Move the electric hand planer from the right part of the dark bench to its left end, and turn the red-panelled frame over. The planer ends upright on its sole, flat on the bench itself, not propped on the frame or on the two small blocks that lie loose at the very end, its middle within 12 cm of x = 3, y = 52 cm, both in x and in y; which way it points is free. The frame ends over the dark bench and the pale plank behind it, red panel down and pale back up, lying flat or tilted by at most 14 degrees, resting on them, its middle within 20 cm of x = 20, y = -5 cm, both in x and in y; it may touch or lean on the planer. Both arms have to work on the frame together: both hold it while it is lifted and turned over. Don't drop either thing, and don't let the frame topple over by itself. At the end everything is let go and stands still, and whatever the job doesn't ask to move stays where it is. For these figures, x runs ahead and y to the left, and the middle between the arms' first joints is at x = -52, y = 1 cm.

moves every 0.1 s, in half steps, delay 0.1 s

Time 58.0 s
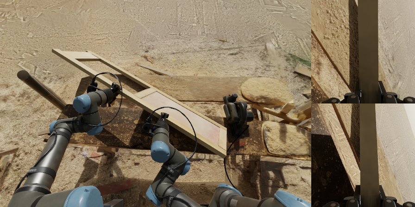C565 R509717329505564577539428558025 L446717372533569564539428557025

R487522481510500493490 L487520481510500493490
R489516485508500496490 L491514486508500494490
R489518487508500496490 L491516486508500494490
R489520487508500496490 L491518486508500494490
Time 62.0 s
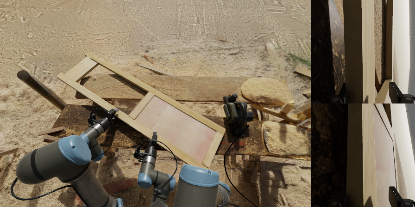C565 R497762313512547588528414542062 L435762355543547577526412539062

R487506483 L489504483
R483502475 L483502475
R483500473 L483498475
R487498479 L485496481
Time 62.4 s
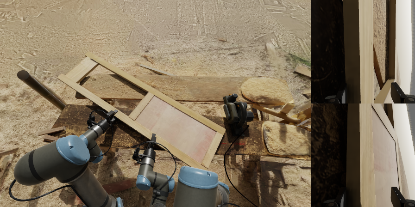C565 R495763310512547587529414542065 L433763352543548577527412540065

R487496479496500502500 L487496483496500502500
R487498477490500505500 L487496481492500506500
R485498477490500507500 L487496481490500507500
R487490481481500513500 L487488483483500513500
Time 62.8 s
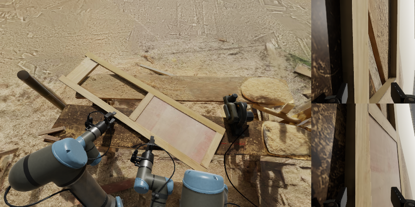C565 R492762306511550586530416545065 L430762348542551575529414542065

R489482483471498520500 L487480485473498517500
R495452490463498524507 L493450490465500524507
R500434500463500522507 L498430496465500524507
R504408508465500524509 L504404506465500526509
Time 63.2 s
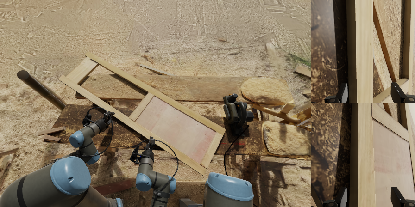C565 R491757303503565576539430559069 L428757346535568565538427557068

R507398510463500524500 L507396510465500526500
R511392513465500524500 L509390516465500524500
R511392515463500524500 L511392517465500524500
R509436510477500515500 L507432512479500515500
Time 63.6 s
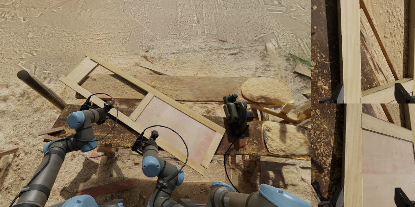C565 R492738305492581559549452573074 L429739347522586547548449571074

R504474504490500507500 L504470506492500506500
R502504498
hold
R500502496
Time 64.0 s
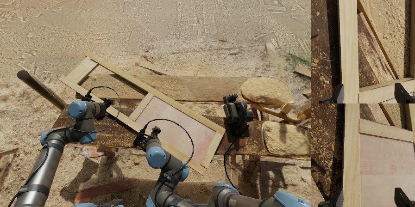C565 R493732306488584553551459576074 L430732349518589541550456574074

R500502498
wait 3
L492496500
L474482501500504504500
L448464503503508510500
L422440506503512516500
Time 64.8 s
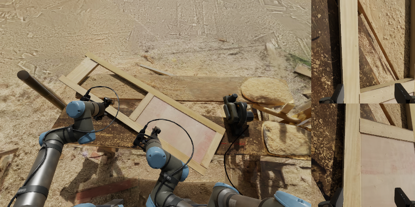C565 R493733306488584553551459576074 L428731349518589541552456573074

L400424501505514518500
L382406494503518522500
L367394483503520524500
L360382471502522528500
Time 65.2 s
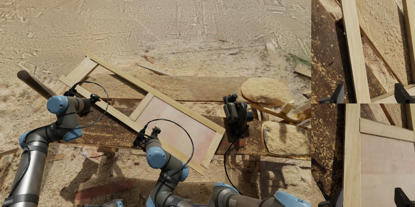C565 R493733306488584553551459576074 L409716348511590542564461567074

L357376456502524528500
L361372439500526530500
L368372425498526528500
L381374414494524528500
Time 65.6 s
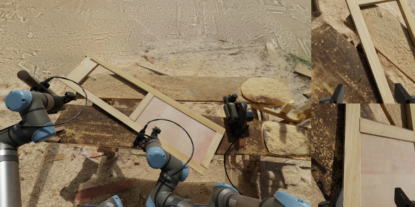C565 R493733306488584553551459576074 L383694339501591541579474555074

L395378407493524526500
L411386405493522524500
L427400408493522520500
L443414415491518519500
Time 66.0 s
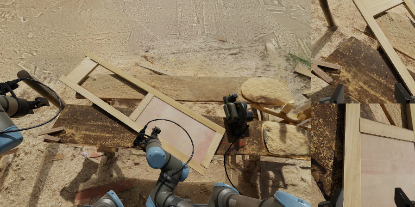C565 R493733306488584553551459576074 L365672323492592538590489543074

L458430426493516514500
L473448443495510512500
L484468465496506506500
L493484484
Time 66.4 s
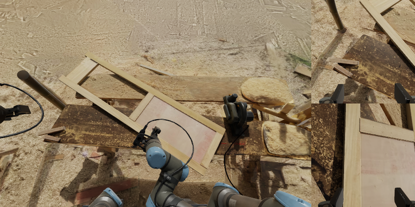C565 R493733306488584553551459576074 L357660310488593535594499535074

L498494494
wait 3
R506500504
R519500519498504500500
R542498542494512500500
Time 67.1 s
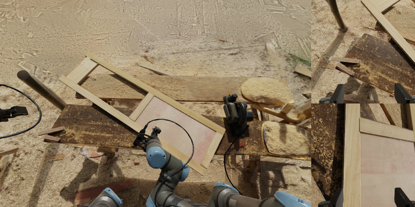C565 R493733307489584553551459576074 L357659309487593535594500535074

R565498563492520502500
R590496579490524505500
R615496592488528507500
R642494603486532507500
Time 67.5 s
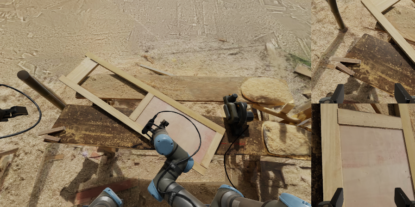C565 R506732319493587549561464571074 L357659309487593535594500535074

R666494603486536509500
R688494600487538511500
R707492593487540513500
R725492582489542515500
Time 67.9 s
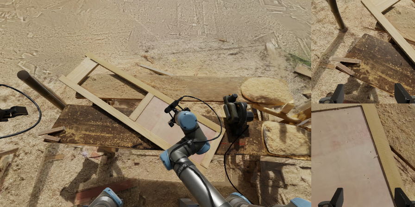C565 R537731337499590543578474557074 L357659309487593535594500535074

R738490567491542517500
R745490549493542516500
R746490531495540516500
R741490511497538516500
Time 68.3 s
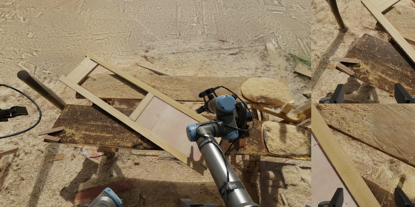C565 R581729349500593537593486535074 L357659309487593535594500535074

R730490494499536516500
R709490481499532514500
R683492472501528512500
R649492470501522510500
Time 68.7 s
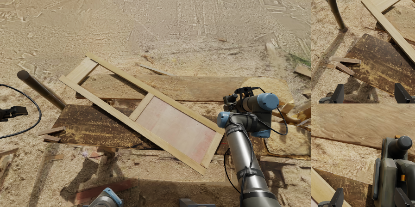C565 R622727348499593537599496514074 L357659309487593535594500535074

R611494474502516508500
R567496484500510504500
R528500493
R506500498
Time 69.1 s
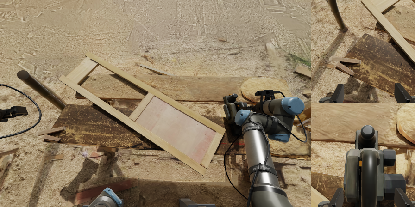C565 R641726344499593537600500504074 L357659309487593535594500535074

hold
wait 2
R500512504
R501522510
R501532514500502500500
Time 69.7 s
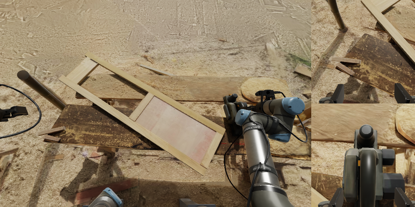C565 R642727344499593537600500504074 L357659309487593535594500535074

R499532514
R499532512500502500500
R499530512
R499530512500502500500
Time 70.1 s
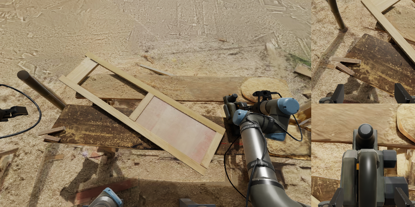C565 R642732347499593537600500502074 L357659309487593535594500535074

R499526510
R499524510500502502487
R498520508500502500487
R498520508500500500488
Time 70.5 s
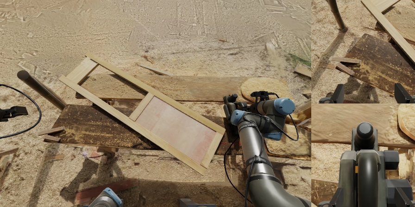C565 R642737348499593537600500501068 L357659309487593535594500535074

R500518508
R500518508
R498514506
R498512506
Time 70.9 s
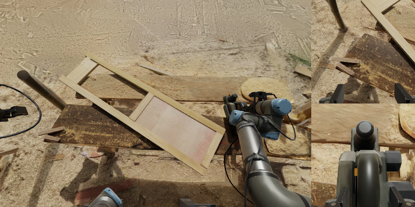C565 R642740350500593537600500501061 L357659309487593535594500535074

R498512506
R498512506
R498510504
R498510504
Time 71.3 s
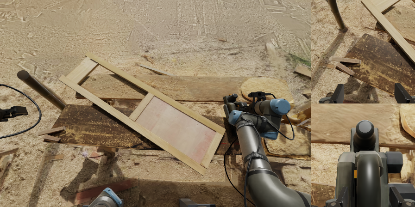C565 R642742350500593537600500501061 L357659309487593535594500535074

R500508504
R498508504
R498508504
R498506504
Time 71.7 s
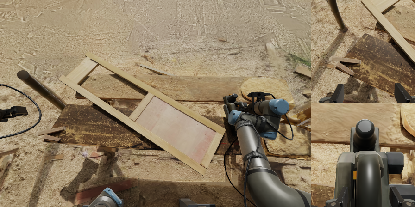C565 R642743351500593537600500501061 L357659309487593535594500535074

R500506504
R500504502
R498506504500500500491
R498504504500500500491
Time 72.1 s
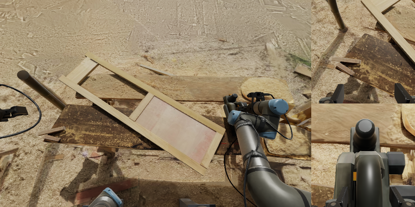C565 R642744351500593537600500501061 L357659309487593535594500535074

R498506504500500500491
R500506504
R500506504
R500506504
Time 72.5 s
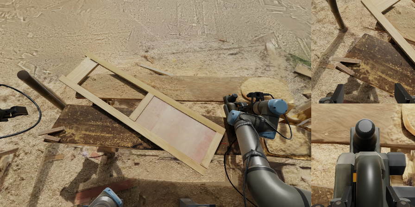C565 R642745352500593537600500501052 L357659309487593535594500535074

R498504504
R498504502
R498502502500500500485
R500502502500500500485
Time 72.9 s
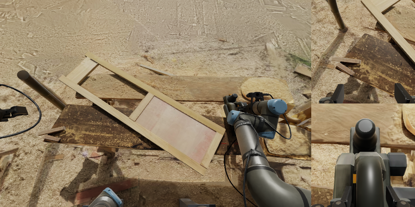C565 R642745352500593537600500501052 L357659309487593535594500535074

R500502502500500500486
hold
hold
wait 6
R500500500500500500463
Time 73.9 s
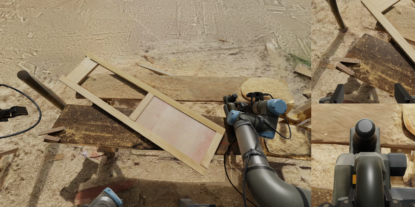C565 R642746352500593537600500501037 L357659309487593535594500535074

R500500500500500500463
R500500500500500500463
R500500500500500500466
R500500500500500500466
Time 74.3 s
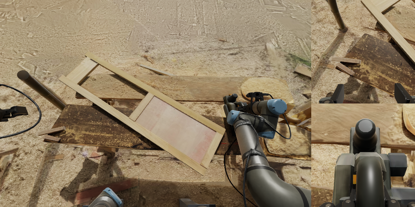C565 R642746352500593537600500501034 L357659309487593535594500535074

R500500500500500500466
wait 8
R500496500
R500494500
R500490500
R500486500
R500484500
R500480500
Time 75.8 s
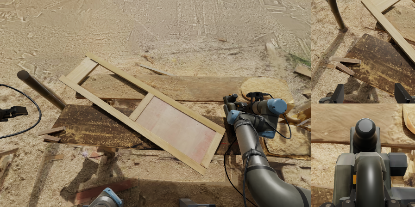C565 R642746352499593536600500501034 L357659309487593535594500535074

R500476504
R500474506
R499472512
R495470516
